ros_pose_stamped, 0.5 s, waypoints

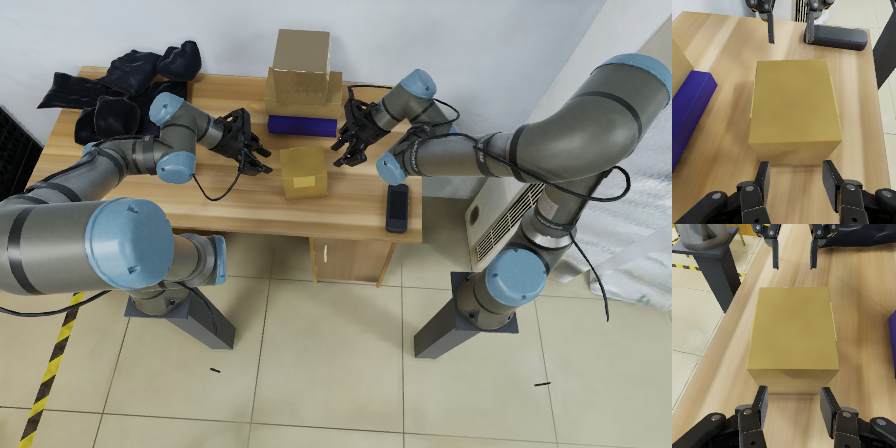R 359 -20 132, -12 63 -77, 98 17 -1, 51. L 327 170 133, 11 -63 -77, -99 -17 0, 50. Camera -306 -23 1065, 44 0 -90, 4 -100 2
right_pose: {position: {x: 0.3594, y: -0.0201, z: 0.1319}, orientation: {x: -0.605, y: -0.720, z: -0.216, w: 0.263}}
right_gripper: {position: 0.0507}
left_pose: {position: {x: 0.3275, y: 0.1696, z: 0.1325}, orientation: {x: 0.720, y: -0.605, z: 0.258, w: 0.220}}
left_gripper: {position: 0.0501}

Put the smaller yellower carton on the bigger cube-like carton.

right_pose: {position: {x: 0.3582, y: -0.0162, z: 0.1004}, orientation: {x: -0.606, y: -0.719, z: -0.216, w: 0.262}}
right_gripper: {position: 0.0505}
left_pose: {position: {x: 0.3290, y: 0.1609, z: 0.1019}, orientation: {x: 0.719, y: -0.606, z: 0.259, w: 0.220}}
left_gripper: {position: 0.0504}
